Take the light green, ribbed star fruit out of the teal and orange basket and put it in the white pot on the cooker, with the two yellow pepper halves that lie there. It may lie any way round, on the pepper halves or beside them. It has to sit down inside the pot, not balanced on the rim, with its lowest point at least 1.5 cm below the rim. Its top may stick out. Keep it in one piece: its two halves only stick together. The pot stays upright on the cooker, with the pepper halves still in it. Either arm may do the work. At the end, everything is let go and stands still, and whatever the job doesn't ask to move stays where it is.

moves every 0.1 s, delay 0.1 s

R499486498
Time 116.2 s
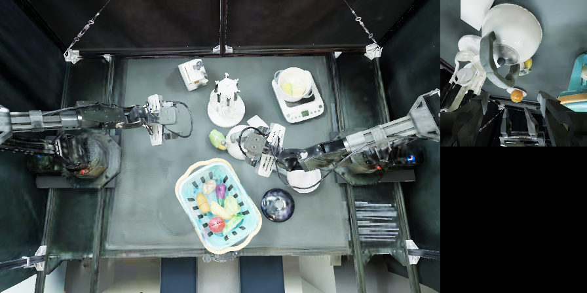C576 R515715305442571541468526409064 L464723326567571520492480598064

R499473497
R493458486493506498500
R489450477485512495500
R483459458479519491494
R478471445476522488494
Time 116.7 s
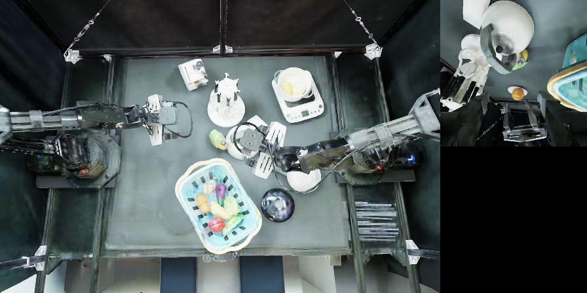C576 R512702296457583536455516412061 L464723326567571520492480598064

R476485434476524486493
R475491432477526485500
R476503434479526484495
R476511436480527483500
R482528452483526482495
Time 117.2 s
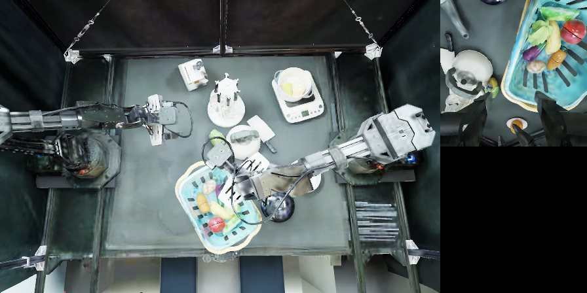C576 R503704270490598520428507431054 L464723326567571520492480598064

R489540465485525482500
R494544482490517489495
R495542495494510495500
R496530502497504500500
R499522502
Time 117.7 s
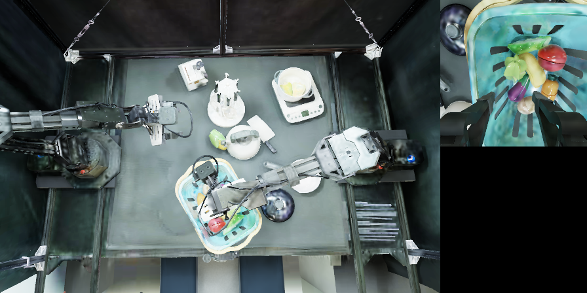C576 R502725260512599508416514447049 L464723326567571520492480598064

R499509502
R499500503
R499495503
R499493503
R499493503
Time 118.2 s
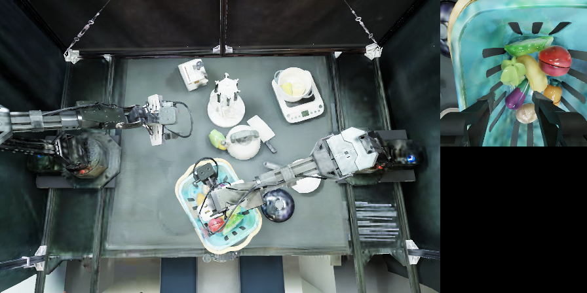C576 R502728260512599507416514448049 L464723326567571520492480598064

R499494503
R499494502
R500494501
R499494500
R499494500
R499497500
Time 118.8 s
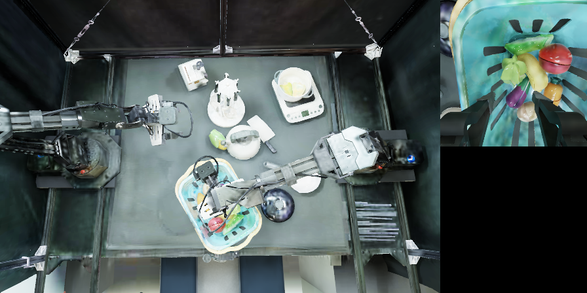C576 R501727261511599507415513448049 L464723326567571520492480598064

R500498500
hold
hold
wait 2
R504505496
R507510492
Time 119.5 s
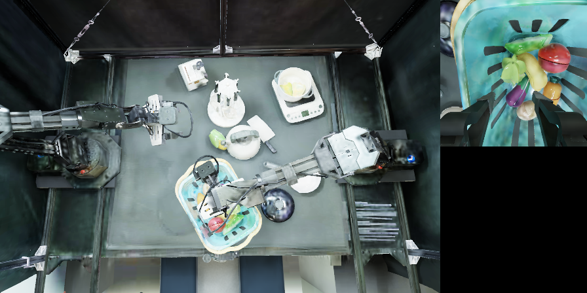C576 R502728261511599506415512449049 L464723326567571520492480598064

R511517488
R514521484
R511523485
R506523487
R502521492
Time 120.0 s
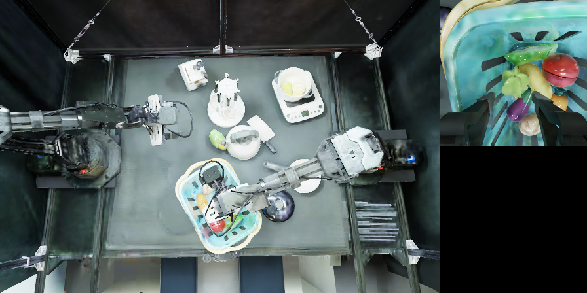C576 R505734258510599506415511449049 L464723326567571520492480598064

R501523495
R501523495
R502521495501499497500
R505517496501499497492
R506513498501500497492
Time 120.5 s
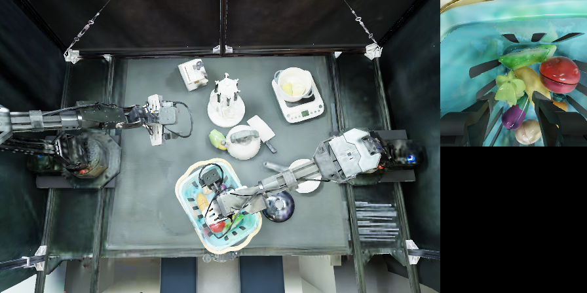C576 R504738257509599506415511449046 L464723326567571520492480598064

R507511497501499498485
R508510498501499498489
R507509497501499498462
R506507497501499498468
R504506496500499499481
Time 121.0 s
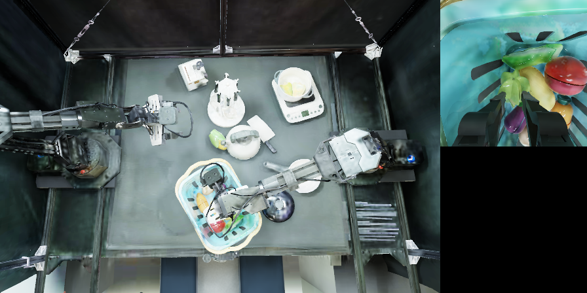C576 R505739258509599506414511450009 L464723326567571520492480598064

R505507496500499498492
R504506496500499498492
R505506496500499498492
R504506497
R504505497
R504506497
R503505496
R503505496
R503505496
R503505498
R503504497
R503504497
R503504497
R503504497
R503505497
R503505497
R503505497
R503504497
R503505497
R501502498500499499514
R500498500500499499514
R499489500501499499518
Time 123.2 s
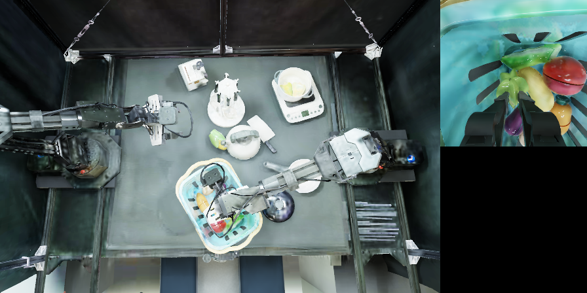C576 R506740257511599506415512449019 L464723326567571520492480598064

R495478501501500500509
R485469510500500501519
R477464521500500502515
R471472535500501503517
R469482546501502503510
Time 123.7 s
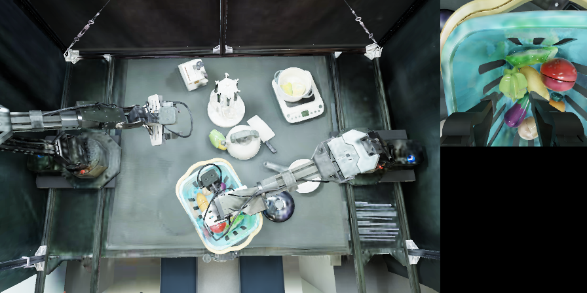C576 R502731260513599507417515447047 L464723326567571520492480598064

R471490545501503503505
R475491539501503503500
R483492526501502503500
R489492516501501503500
R492492511501501503500
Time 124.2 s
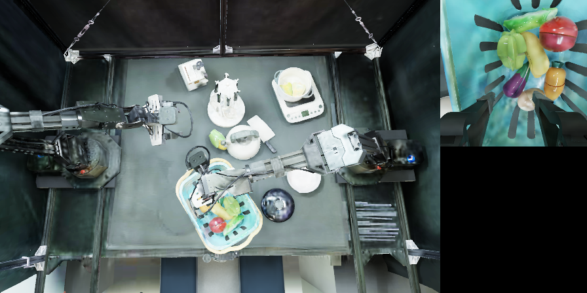C576 R496731269513599507416515448049 L464723326567571520492480598064

R492492510501501503500
R492492509501501503500
R492492510501502503500
R494493509
R496496507
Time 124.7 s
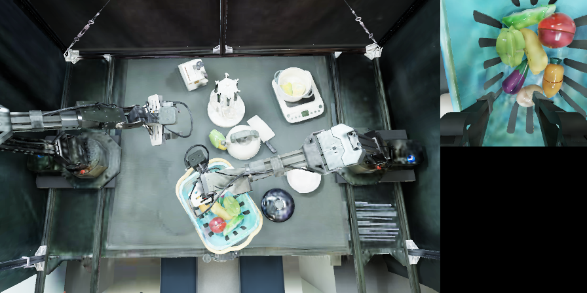C576 R495729271512599507415514448049 L464723326567571520492480598064

R498497504
R499498500
R499498499
R499498499
R499498500
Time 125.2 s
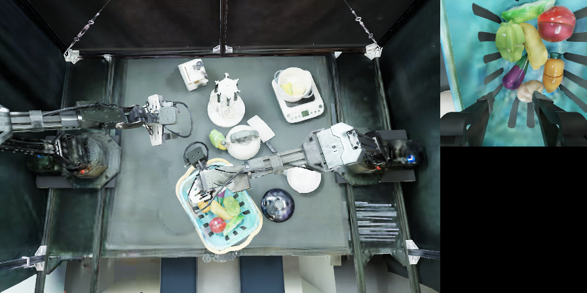C576 R494729272511599507415513449049 L464723326567571520492480598064

hold
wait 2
R506500494
R511501487
R517502480
R520501474
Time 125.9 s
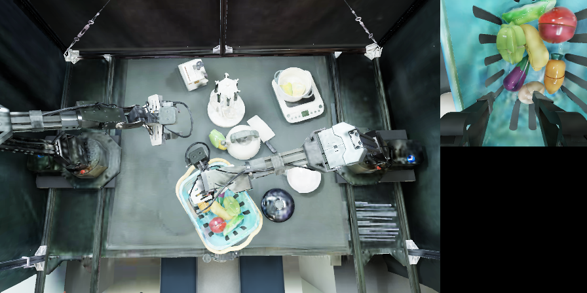C576 R497730269511599507414513450049 L464723326567571520492480598064

R523502469
R525503468499498500500
R522510472
R518516474
R510521483
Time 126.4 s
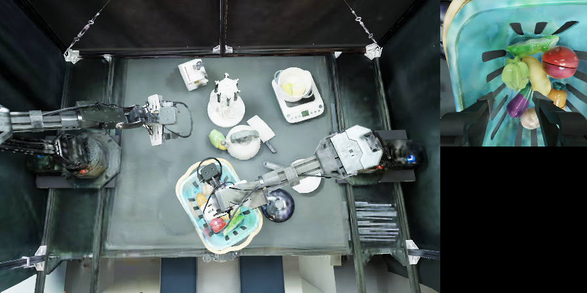C576 R505734258510599507415512448049 L464723326567571520492480598064

R505523489
R502523495
R502525496
R503523496
R504520496
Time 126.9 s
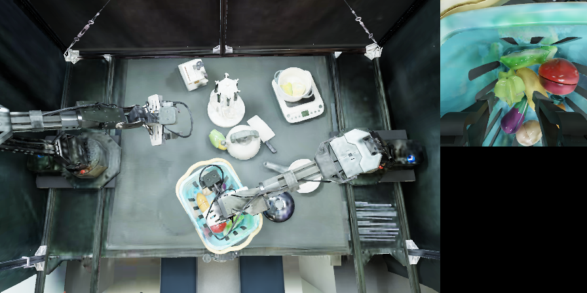C576 R504739256509599506415510448049 L464723326567571520492480598064

R505516497501500497500
R506512497
R506510497
R505509497
R505509497
R506510497
R505509497
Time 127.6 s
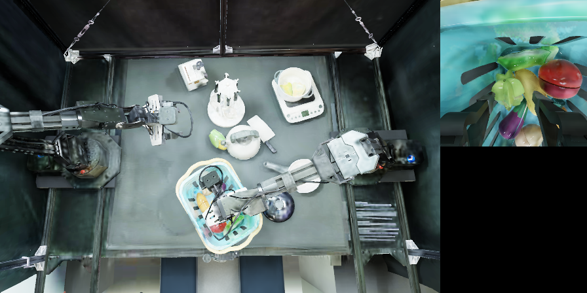C576 R504741256509599506415511449049 L464723326567571520492480598064

R505508497
R505507497
R504506497
R504506498
R504506497
R504506498
R504506497
R504506497
R504506498
R504506498
R504506497
R504506497
R504506498
R504506498
R504506497
R506505498500499499492
R507505500500499499492
R507505499500499499483
R507504499500499499486
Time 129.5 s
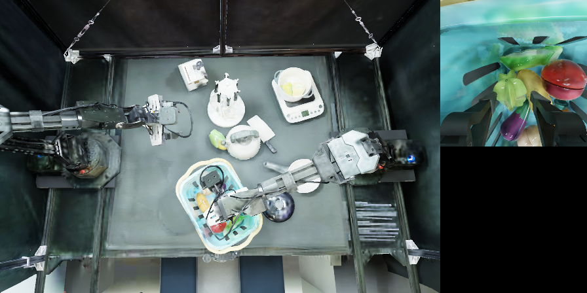C576 R505741257510599507415512449039 L464723326567571520492480598064

R506505498500499499461
R504506498499499499467
R503505497499500500480
R505505498500499498490
R506506498500499498490
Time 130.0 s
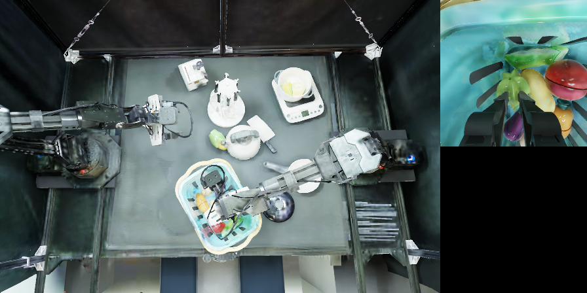C576 R505741257509599507415511448011 L464723326567571520492480598064

R506506499500499498490
R505505498
R505505499
R505505499
R506506499
R505505498
R506505498
R505505499
R506506498
R505505499
R505505499
R505505499
R503498499
R500492500
R501486500
R499480500
R498475500
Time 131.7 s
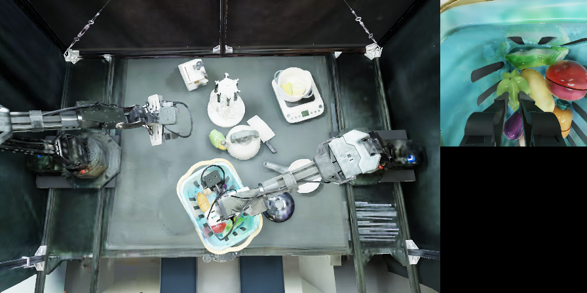C576 R506739257512599508415515449011 L463723326567571520492480598064

R498470500
R498468500
R497465500499500503490
R496472500498500503490
R496479500498500503490
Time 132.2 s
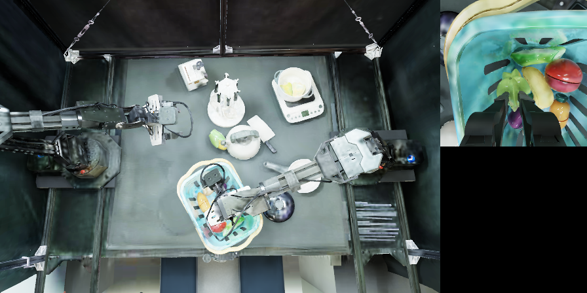C576 R507732257514599508416516449010 L463723326567571520492480598064

R496484500498499504490
R497486500499499503490
R496486501499500503490
R496486501499500503490
R497489500
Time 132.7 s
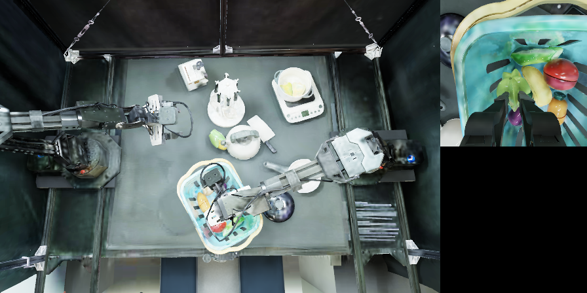C576 R507730257513599507416515449010 L463723326567571520492480598064

R498493501
R499497501
hold
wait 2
R500492500
R500484501
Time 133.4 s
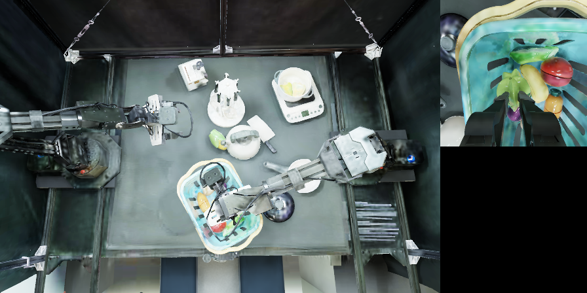C576 R506728257511599507416513448010 L463723326567571520492480598064

R501471501
R502462502
R506451508
R510444514
R519453532
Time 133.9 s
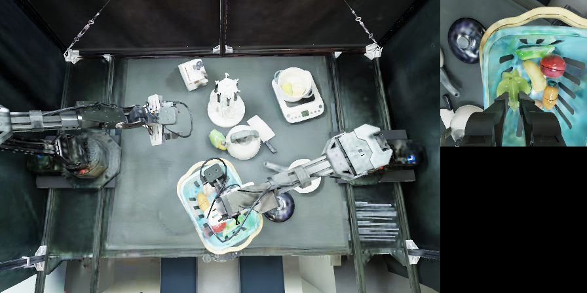C576 R509708259511599507416513447010 L463723326567571520492480598064

R527465548500501501490
R532483560500502501491
R535496564499502501491
R536505564
R537507563499501500491
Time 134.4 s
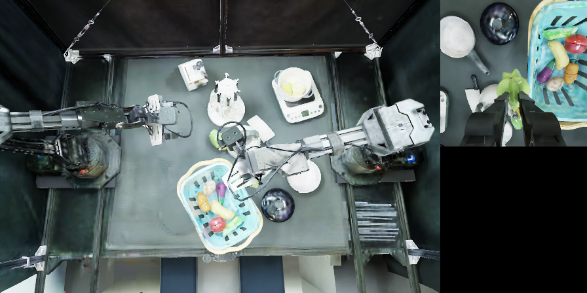C576 R520700282507600505416509447010 L463723326567571520492480598064

R537509563499501500491
R537508563
R537509563499502500491
R537509562
R537509562499502500491
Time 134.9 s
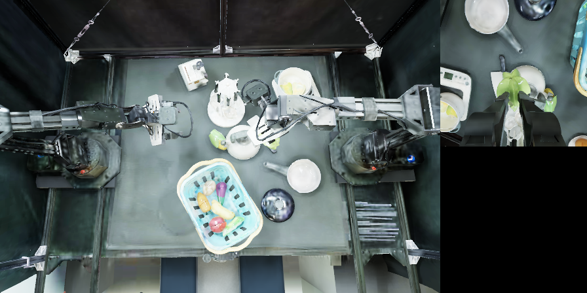C576 R534699311503600504416505447010 L463723326567571520492480598064

R537510562
R537511562498502499491
R537511561497502499491
R537511561497502499491
R536512560497502500491
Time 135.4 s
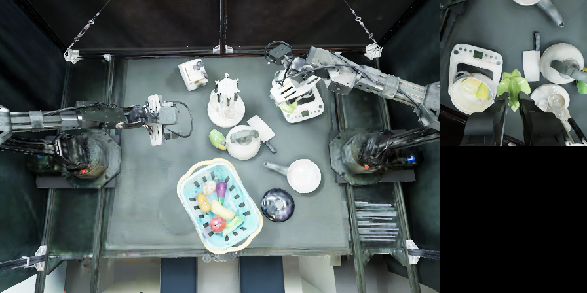C576 R549699339501600504416503446010 L463723326567571520492480598064

R533519555497502500491
R531527551496502499491
R523535540496501499491
R518539531496501499491
R511537518496501499491
